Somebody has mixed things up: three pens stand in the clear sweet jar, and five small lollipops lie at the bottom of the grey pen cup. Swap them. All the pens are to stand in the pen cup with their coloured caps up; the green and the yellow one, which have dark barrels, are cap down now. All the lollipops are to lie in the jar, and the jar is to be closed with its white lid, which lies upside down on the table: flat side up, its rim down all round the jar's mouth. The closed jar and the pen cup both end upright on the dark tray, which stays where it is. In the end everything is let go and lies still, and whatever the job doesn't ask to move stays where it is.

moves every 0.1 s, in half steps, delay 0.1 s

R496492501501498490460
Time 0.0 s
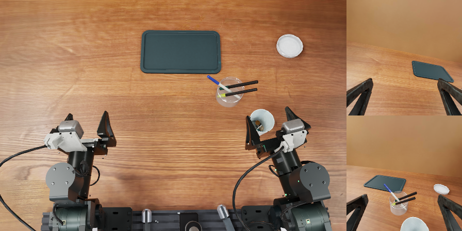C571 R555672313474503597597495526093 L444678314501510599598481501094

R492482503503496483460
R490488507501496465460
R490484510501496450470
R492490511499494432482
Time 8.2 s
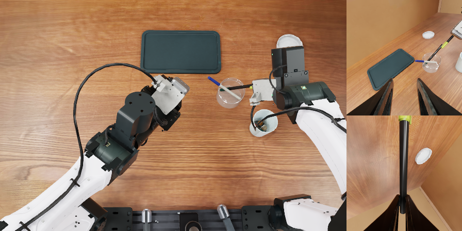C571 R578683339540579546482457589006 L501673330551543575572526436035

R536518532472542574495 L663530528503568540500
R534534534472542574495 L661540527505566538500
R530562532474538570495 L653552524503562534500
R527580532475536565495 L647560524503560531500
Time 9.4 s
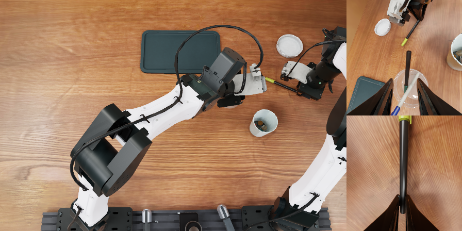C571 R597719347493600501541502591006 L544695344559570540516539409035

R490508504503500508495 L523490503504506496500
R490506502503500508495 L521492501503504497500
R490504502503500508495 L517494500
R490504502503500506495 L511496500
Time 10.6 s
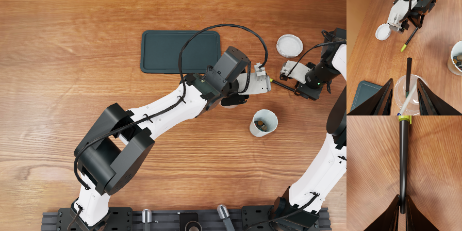C571 R596721348490599503542502591006 L547694344561569540514540410035

R500500500500500500521 L514516500501506501500
R500500500500500500515 L524530504501508501500
L530540507501506501500
L530544510
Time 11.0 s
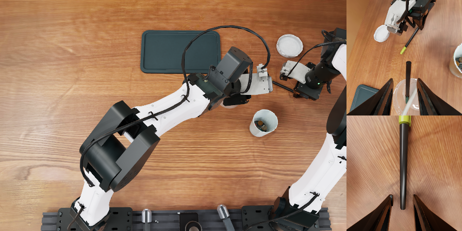C571 R596721348490599503542502591026 L550697345562568539512541410035

L528542511
L521528510
L516516507500498500500
L507506504
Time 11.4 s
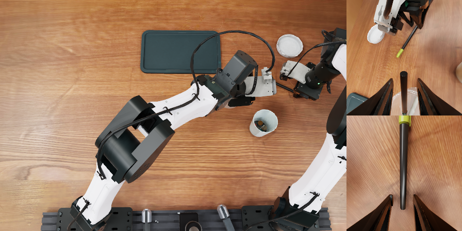C571 R596721348490599503542502591026 L554704347562569538511541409035

L504500504
hold
L497502503
L496504501
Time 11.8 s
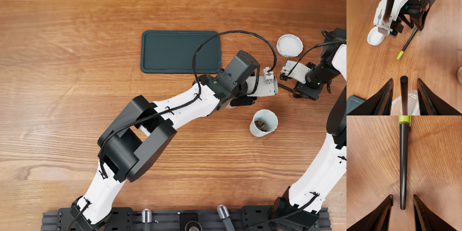C571 R596721348490599503542502591026 L555704347563568538510541410035

L496504501
L496504501
L496504501
L496504501
L497504500
L497504500
L499504499
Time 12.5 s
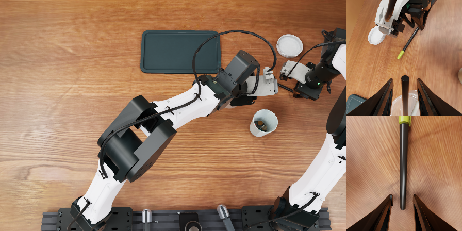C571 R596721348490599503542502591026 L555704347562568539511541410035

L499504499
R504464510506498497500 L499504499499500501465
R509430520510498496500 L499504499499500501465
R511412520513498496500 L499502499499500501488
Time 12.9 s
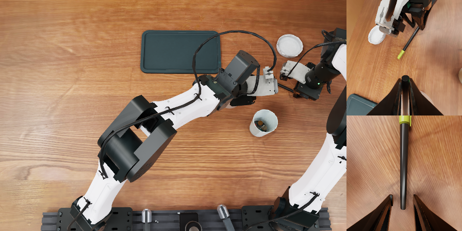C571 R595720348489599502542503591026 L555704347562568539512541410010

R514398528517498494500 L499502499499500501494
R510408515511498497540 L499502499499500501494
R504424507506498497540 L499502499499500501494
R504444507506498497540
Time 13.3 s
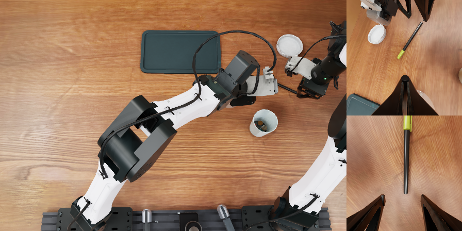C571 R596712347488599500542505590056 L555704347562568539512541410007

R506454514510498496529
R509458520513498496517 L497474497500498500494
R509458520513498496500 L496448496500496500494
R509458520513498496500 L504420496
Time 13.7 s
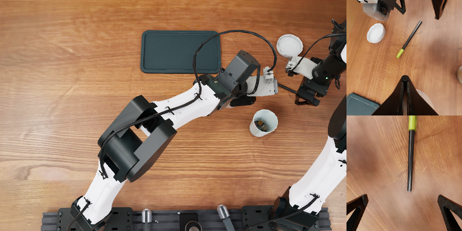C571 R596711346488599498542507590093 L555704347560570538511540409007

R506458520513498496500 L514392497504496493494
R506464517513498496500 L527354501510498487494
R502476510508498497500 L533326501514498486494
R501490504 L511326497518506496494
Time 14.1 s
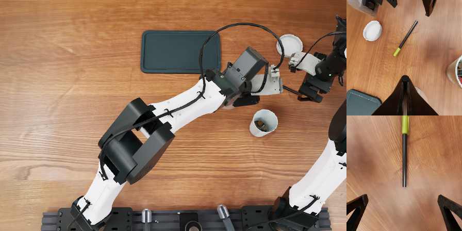C571 R596707348489599503542502591093 L555698344556575535510536407005

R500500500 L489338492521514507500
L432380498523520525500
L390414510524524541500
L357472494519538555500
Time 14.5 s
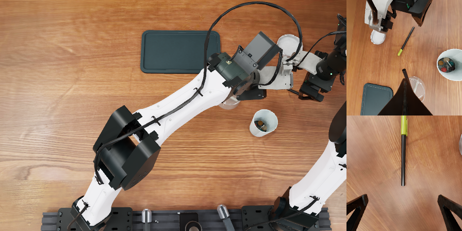C571 R597706348490599504542501591093 L551683340548582531499536407000

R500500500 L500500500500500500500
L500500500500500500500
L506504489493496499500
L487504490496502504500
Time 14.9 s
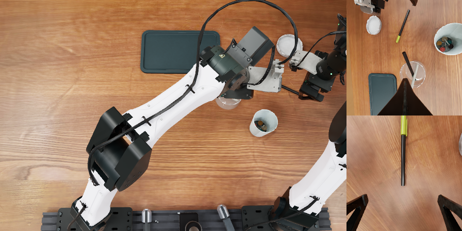C571 R597706348490599504542501591093 L543683339540587530490537407000

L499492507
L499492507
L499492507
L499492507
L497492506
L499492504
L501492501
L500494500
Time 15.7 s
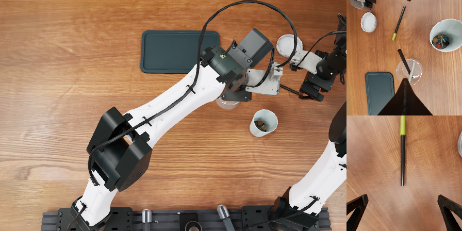C571 R597705348490599504542501591093 L542684338539588529489535407000

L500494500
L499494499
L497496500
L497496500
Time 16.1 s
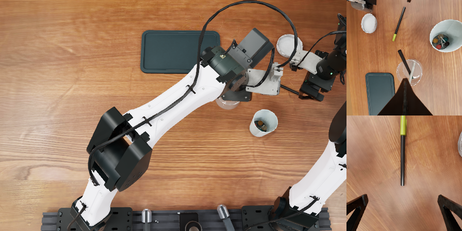C571 R597705348490599504542501591093 L543684338539587529489536407000

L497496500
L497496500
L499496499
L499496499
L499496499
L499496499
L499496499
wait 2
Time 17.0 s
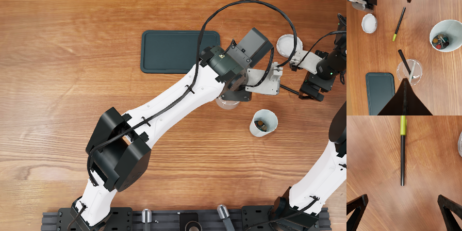C571 R597705348490599504542501591093 L542683338540587529489536407000

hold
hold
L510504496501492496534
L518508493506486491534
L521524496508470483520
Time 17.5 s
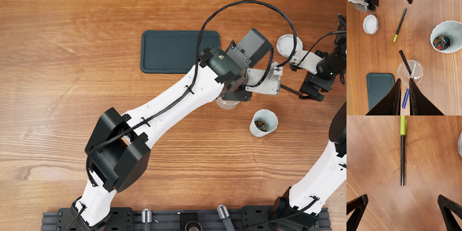C571 R597705348490599504542501591093 L543683339541586531491537408023

L523540497510456476500
L517560494505448474500
L508574494501442473500
L499558499498450479500
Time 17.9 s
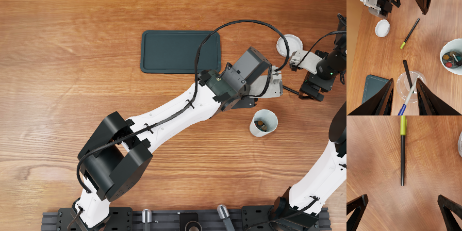C571 R597705348490599504542501591093 L548691339549574547517544412034

L492536503497460486500
L496510507500472492500
L499502504500482494500
L501502499500490500500
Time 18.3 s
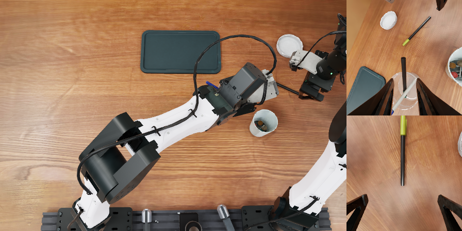C571 R597705348490599504542501591093 L547695340546572552532542415034

L503502494500494500500
L504502496
L504502496
L504502496
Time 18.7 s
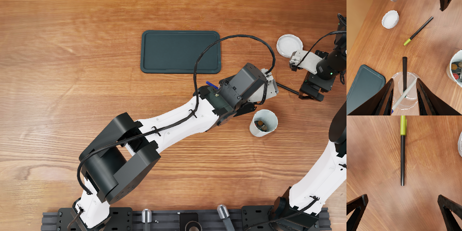C571 R597705348490599504542501591093 L547695340545571553535541416034

hold
hold
hold
hold
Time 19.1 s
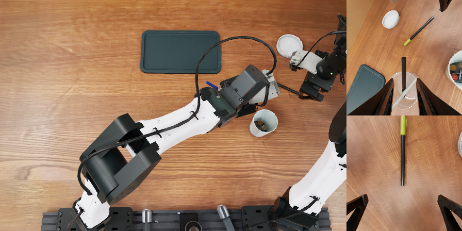C571 R597705348490599504542501591093 L547695339544571554536542416034

L503516511500500503500
L506530523499498504500
L506528523
L507524521
L504514518
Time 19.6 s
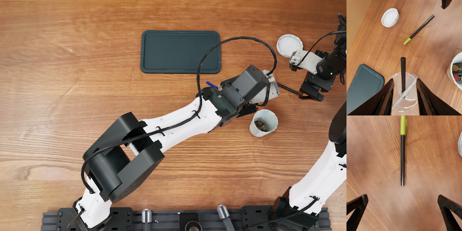C571 R597705348490599504542501591093 L547697340543572554535542416034

L506506520501500499500
L504508518
L503510517
L503512514
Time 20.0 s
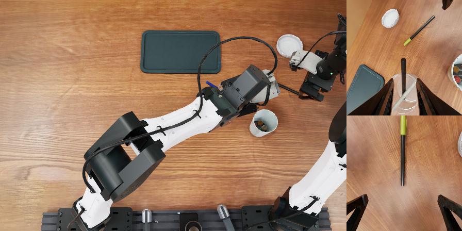C571 R597705348490599504542501591093 L548697340544572554536542416034

L503512514
L503510511
L502506510
L500500508
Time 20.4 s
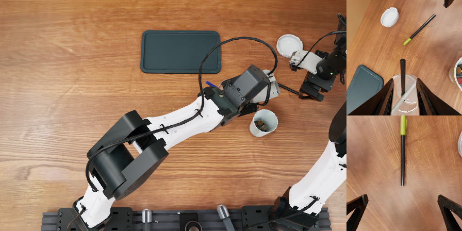C571 R597705348490599504542501591093 L548698341543572554536542416034

L501498504
hold
hold
hold
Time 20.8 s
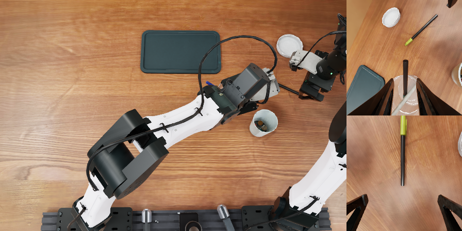C571 R597705348490599504542501591093 L548698342543572555536542417034

L504506501
L509510506
L516520510500504500500
L521528513
